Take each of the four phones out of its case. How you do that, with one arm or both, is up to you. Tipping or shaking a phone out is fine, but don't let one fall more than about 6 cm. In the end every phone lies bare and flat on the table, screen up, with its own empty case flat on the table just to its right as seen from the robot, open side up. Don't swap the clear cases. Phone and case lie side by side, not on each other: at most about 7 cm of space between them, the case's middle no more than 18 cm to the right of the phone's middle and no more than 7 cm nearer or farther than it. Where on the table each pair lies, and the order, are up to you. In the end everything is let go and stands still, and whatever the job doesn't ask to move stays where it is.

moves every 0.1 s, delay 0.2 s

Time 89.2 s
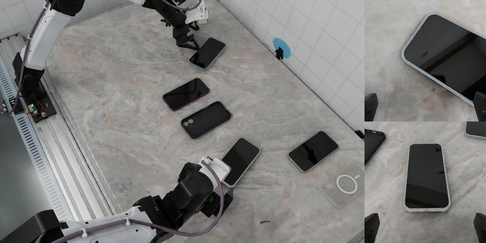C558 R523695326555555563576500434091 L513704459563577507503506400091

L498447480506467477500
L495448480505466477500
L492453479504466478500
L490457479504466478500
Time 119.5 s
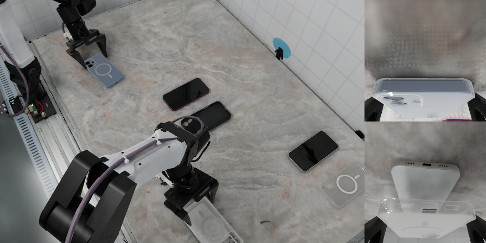C558 R512699304533587463572502569077 L427709437534587464573500569078

L501500501500499499490
L501500501501499499495
L501500501500500499495
L505500507504500497495
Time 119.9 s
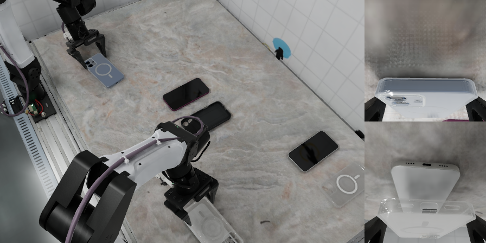C558 R512699304533587463572502569076 L426709437534587464573501569075

L509500513507500495505
L504497505503500498500
L499495496498500501500
L504495505503499498500
L509496514507499495500
L504494505503499497500
L500492497499499500500
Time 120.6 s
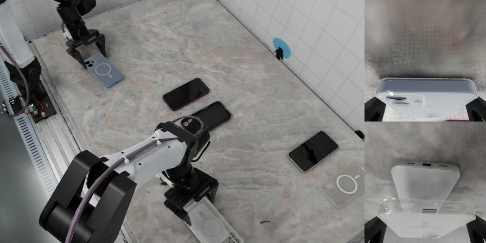C558 R512699304533587463572502569076 L426709437533587464573501569075

L499492496
L502489500500499499500
L505486505503499497500
L505475504502499497500
L503466501501499497500
